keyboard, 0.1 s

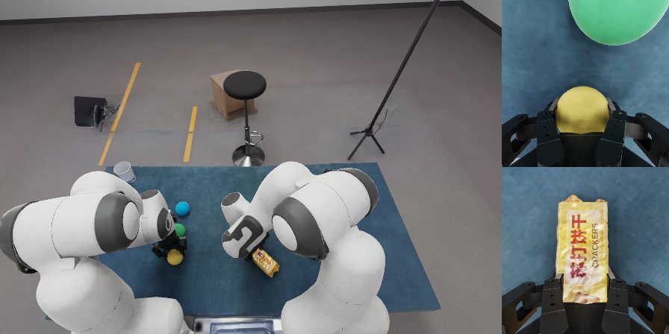R -5 1044 363, 25 93 -25, -69 -1 -72, 41. L -339 1041 358, 10 94 -33, 96 0 29, 49. Camera 1069, -2 79 62, 100 3 0

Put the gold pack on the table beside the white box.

R> d5 r13 x40 L> z36
